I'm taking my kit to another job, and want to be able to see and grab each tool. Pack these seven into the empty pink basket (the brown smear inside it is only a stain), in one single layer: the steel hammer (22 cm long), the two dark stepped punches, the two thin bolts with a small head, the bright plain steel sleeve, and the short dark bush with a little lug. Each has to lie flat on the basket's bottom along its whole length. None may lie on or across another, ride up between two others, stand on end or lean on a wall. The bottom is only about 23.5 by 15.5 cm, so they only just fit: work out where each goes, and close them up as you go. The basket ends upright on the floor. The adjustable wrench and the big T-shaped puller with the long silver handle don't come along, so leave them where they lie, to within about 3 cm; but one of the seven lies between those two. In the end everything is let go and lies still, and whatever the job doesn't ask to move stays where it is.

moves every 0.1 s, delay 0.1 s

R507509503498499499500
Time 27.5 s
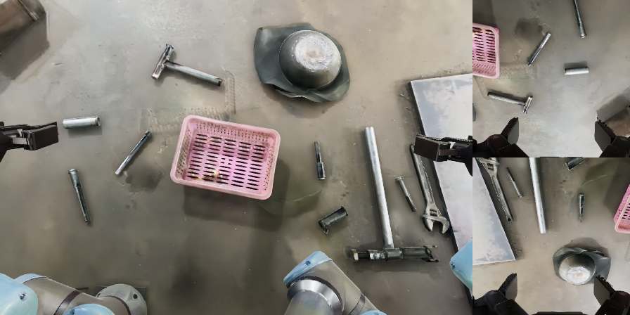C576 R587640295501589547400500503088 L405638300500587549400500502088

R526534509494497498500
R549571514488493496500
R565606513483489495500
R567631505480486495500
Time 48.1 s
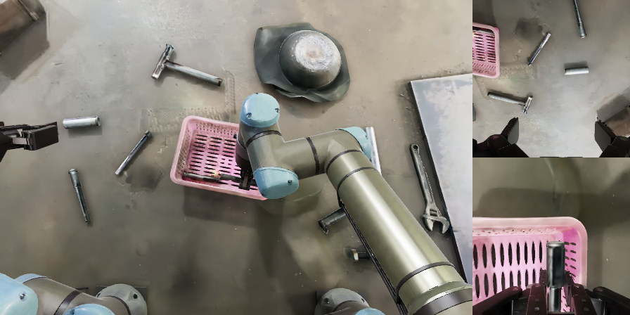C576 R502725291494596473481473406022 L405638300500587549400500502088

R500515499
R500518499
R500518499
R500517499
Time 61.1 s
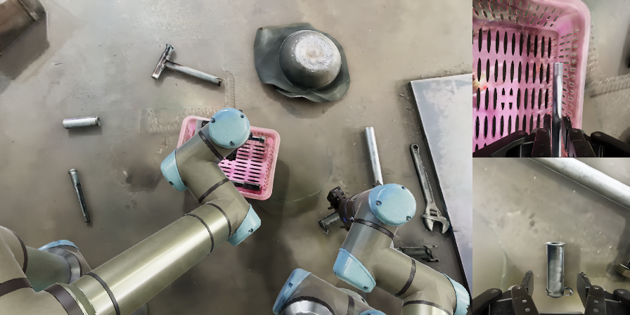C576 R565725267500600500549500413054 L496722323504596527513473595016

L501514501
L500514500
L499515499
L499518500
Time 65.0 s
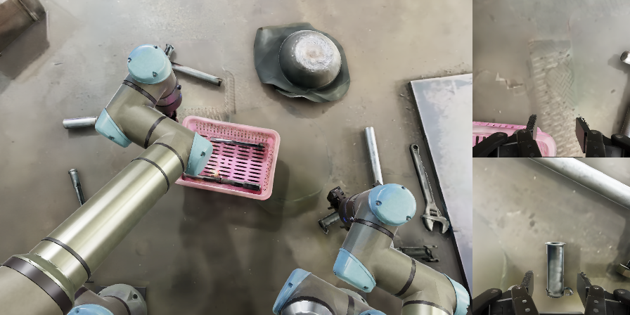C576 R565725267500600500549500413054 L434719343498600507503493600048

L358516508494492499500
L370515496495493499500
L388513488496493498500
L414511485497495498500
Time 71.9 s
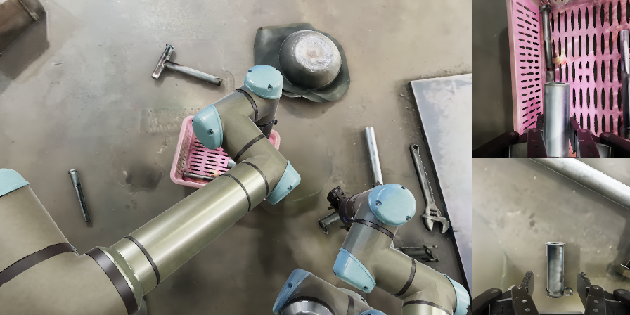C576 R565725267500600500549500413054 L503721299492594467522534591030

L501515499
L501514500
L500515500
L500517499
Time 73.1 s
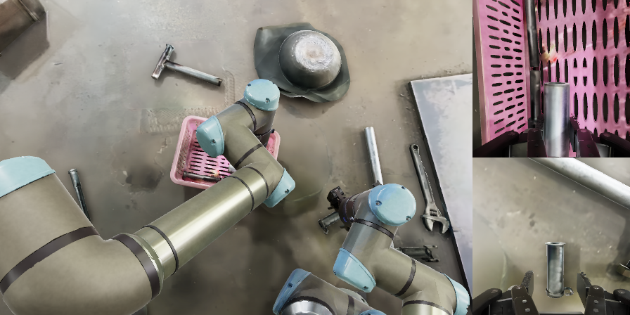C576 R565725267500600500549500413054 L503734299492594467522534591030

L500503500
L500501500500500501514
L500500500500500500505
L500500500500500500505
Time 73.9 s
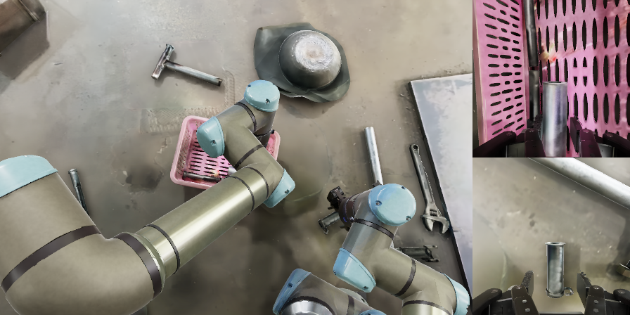C576 R565725267500600500549500413054 L503735299492594467522534591035

L502482506
L501463508501500500500
L500452506502500500500
L491448503509500498508
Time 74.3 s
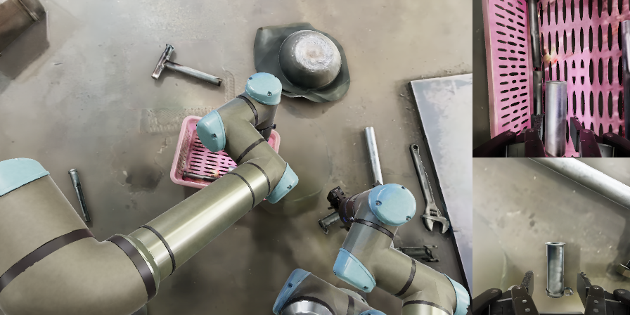C576 R565725267500600500549500413054 L503724301492594467522534592035

L485455501515500496508
L487474500512500497508
L495488500505500499500
hold
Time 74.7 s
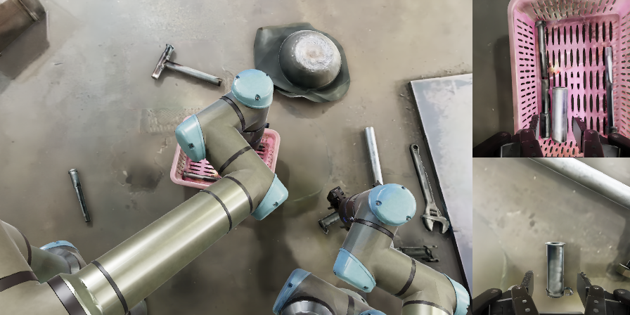C576 R565725267500600500549500413054 L499713301495598480523521595043

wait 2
L497500502500498500500
L485501507501492500500
L468503515502484501500
L449504521503475502500
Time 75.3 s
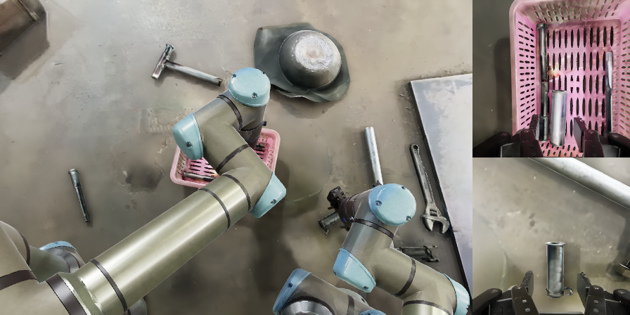C576 R565725267500600500549500413054 L494713303496598480514520597043

L434505525504467503500
L420505524504460504500
L408507521505455504500
L400508515505452504500
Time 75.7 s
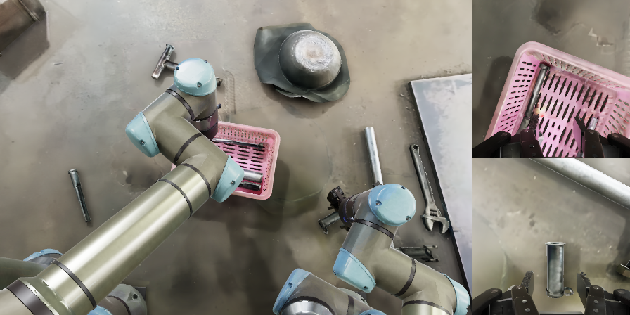C576 R565725267500600500549500413054 L467715311500599484468515593043

L394509507505449504500
L392509498504447505500
L393510489504446505500
L398511480504446504500
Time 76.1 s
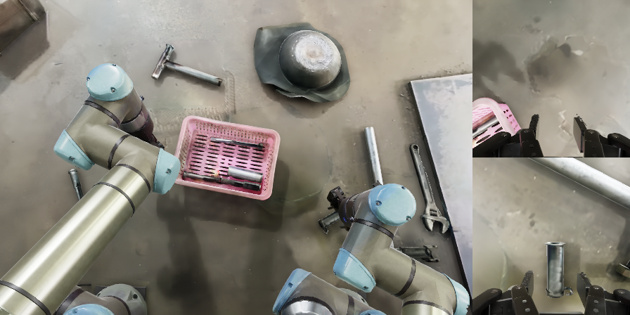C576 R565725267500600500549500413054 L429719312502600491416507554043

L405511472504448503500
L414511467504451503500
L425510465503456503500
L437509465503461503500
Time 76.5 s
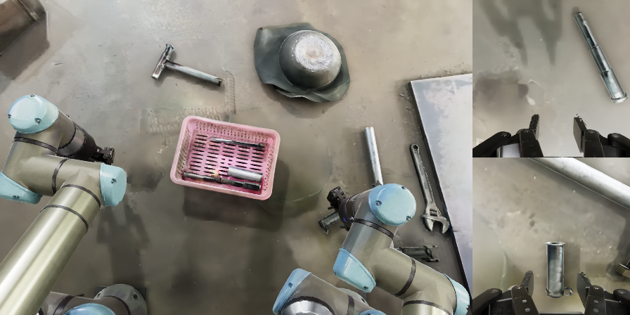C576 R565725267500600500549500413054 L396723301502600497400502495043

L451507469502468502500
L465505475502476502500
L479503484501486501500
L491502493501494501500
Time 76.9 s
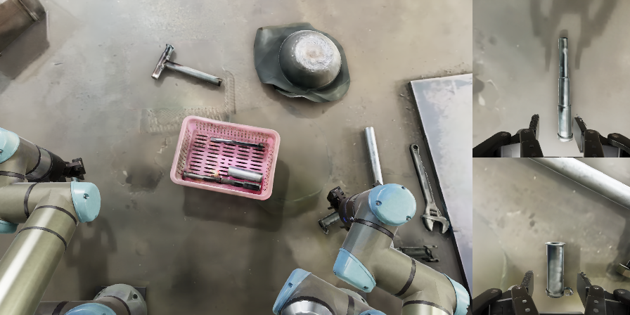C576 R565725267500600500549500413054 L382725291500600500407500462043

L497501499
hold
hold
hold
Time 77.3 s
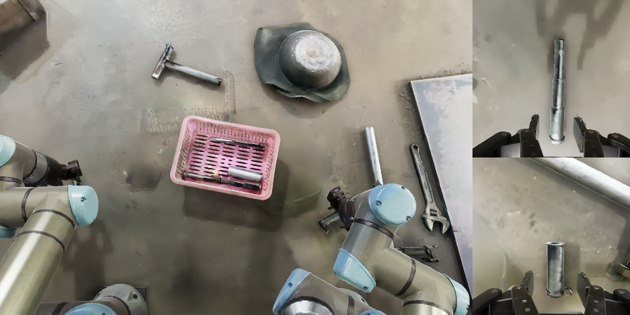C576 R565725267500600500549500413054 L381725291500600500408500461043

L501504496
L502509492
L503513489
L503512490500501500500
L503512490
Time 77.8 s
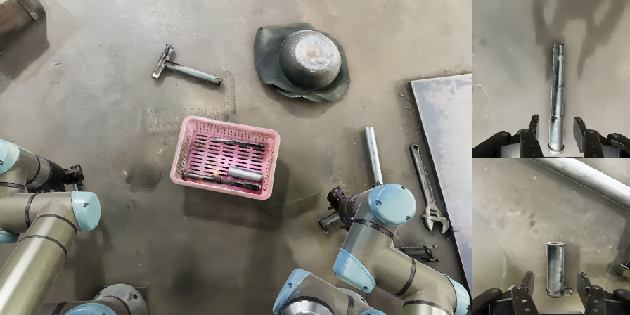C576 R565725267500600500549500413054 L382729287500600500408500461043

L503512490
L503513490
L502510491500501500500
L501511495
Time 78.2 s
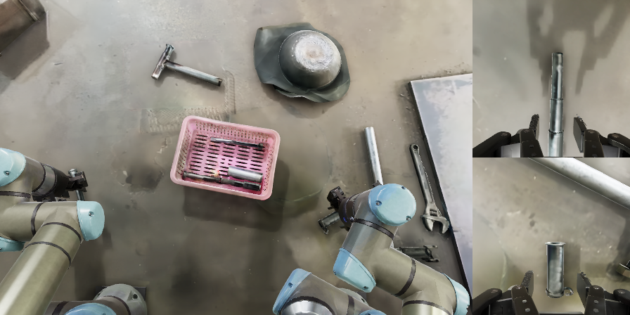C576 R565725267500600500549500413054 L383733284500600500407500462043

L500512499
L500513500
L500511500
L500508499
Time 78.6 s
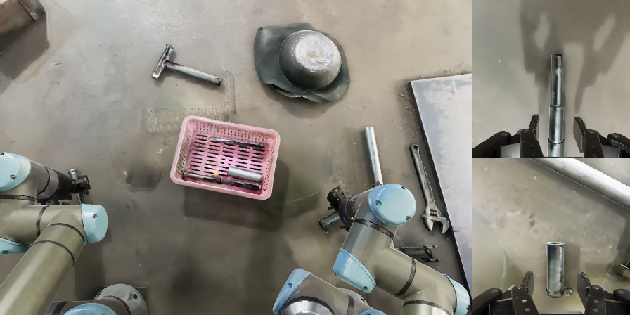C576 R565725267500600500549500413054 L383737284500600500407500463043

L500506500
L500503499
L500502500
L500501500500500500460
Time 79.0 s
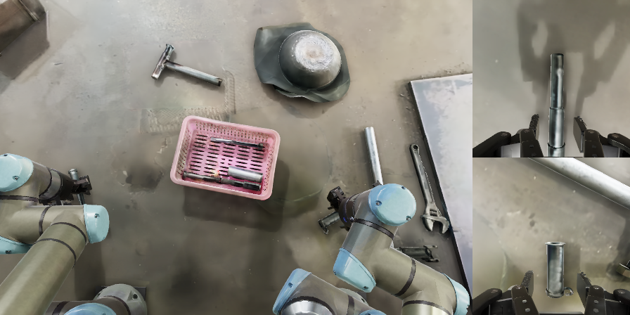C576 R565725267500600500549500413054 L383739283500600500407500463043

L500501500500500500460
L500500500500500500460
L500500499500500500473
L500500500500500500480
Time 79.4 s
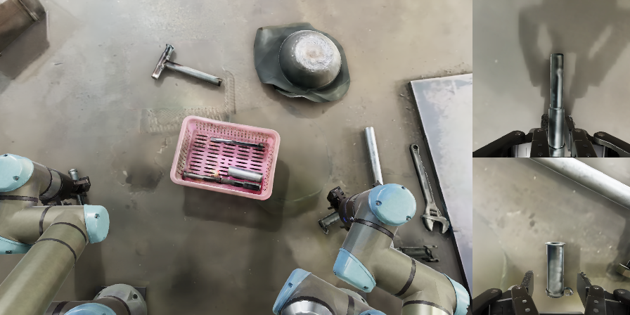C576 R565725267500600500549500413054 L383739284500600500407500463021

L500499500500500500480
L500499500500500500480
hold
L500488501
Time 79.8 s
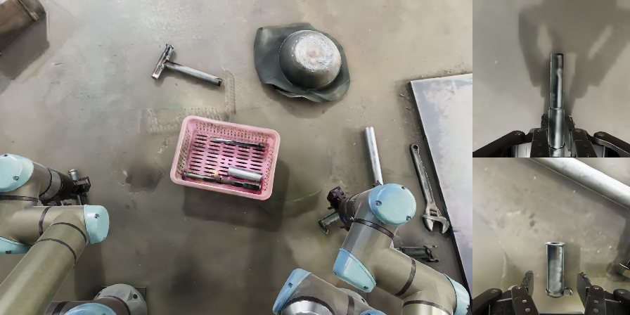C576 R565725267500600500549500413054 L383739283500600500407500463021

L500477501
L507459503500503500490
L514450504500506500490
L527447508500513500490
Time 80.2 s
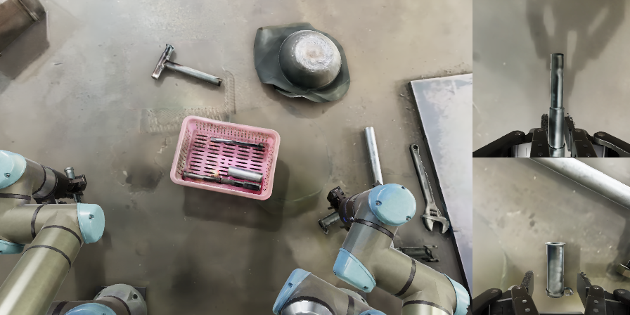C576 R565725267500600500549500413054 L385727284500600500406500466021

L535452510500516500490
L527472508500512500490
L512487504501505499490
hold
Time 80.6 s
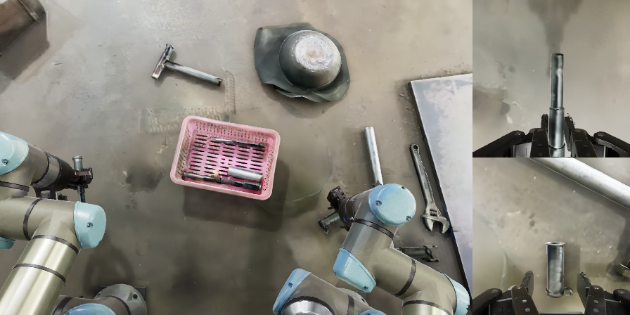C576 R565725267500600500549500413054 L394715287500600500402500479021

hold
hold
L502500502500502501490
L509500510501508501490
L519499521502517502490
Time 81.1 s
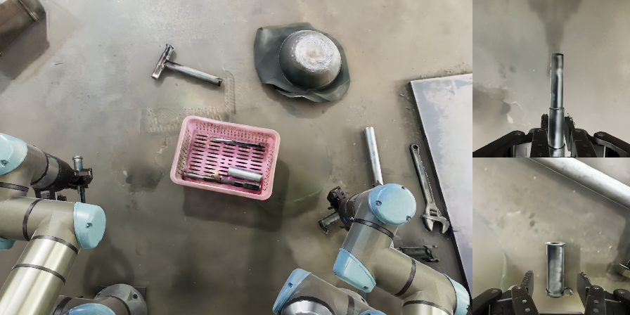C576 R565725267500600500549500413054 L395715287500600500402500482021

L531498532504526503490
L543497540505534504490
L556498545505540504490
L568498547506545505490
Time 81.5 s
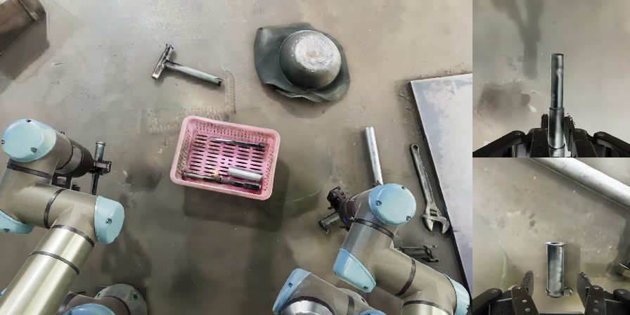C576 R565725267500600500549500413054 L409714301497600507402496521021

L579498545507548506490
L589498540508550507490
L597499534507551507490
L602501526508551507490
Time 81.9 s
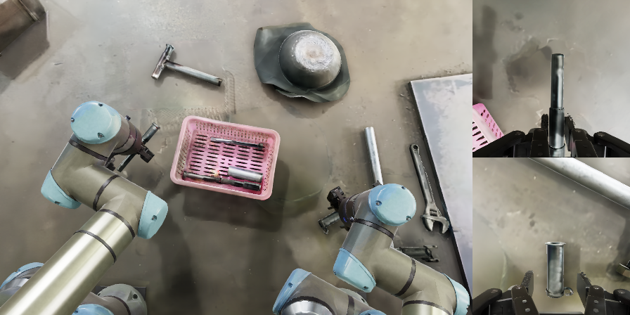C576 R565725267500600500549500413054 L440713316496598518434484573021

L603501517508550507490
L601502508508547507490
L595501500508542506490
L585502495507537505490
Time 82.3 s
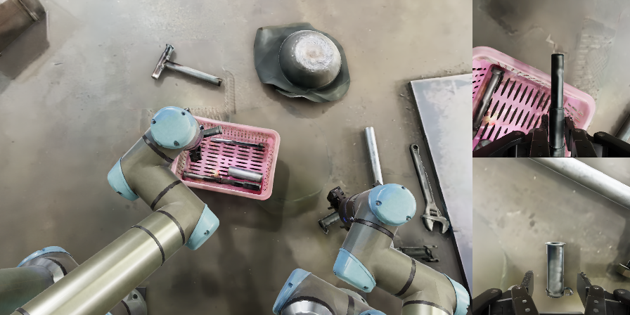C576 R565725267500600500549500413054 L480714319503596529494471595021

L571502491506530505490
L554502491505523504490
L533501493503514502490
L515500497501506501490
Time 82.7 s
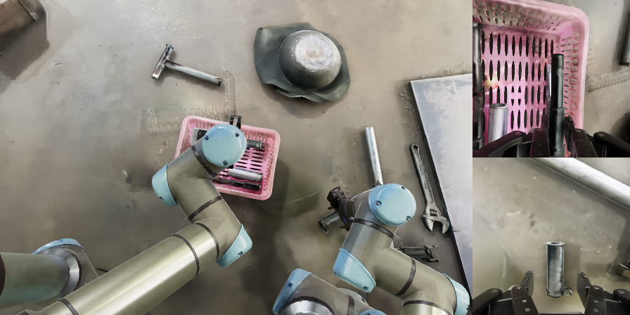C576 R565725267500600500549500413054 L498715317508594533520466592021

L504500500
hold
hold
hold
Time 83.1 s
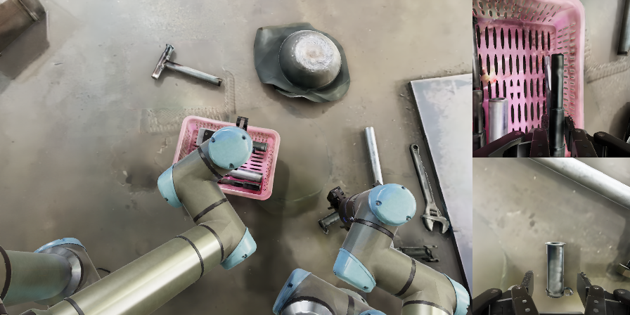C576 R565725267500600500549500413054 L499715317507594533521466592021

L500506501
L500512501
L499517500
L499517500
L499517500
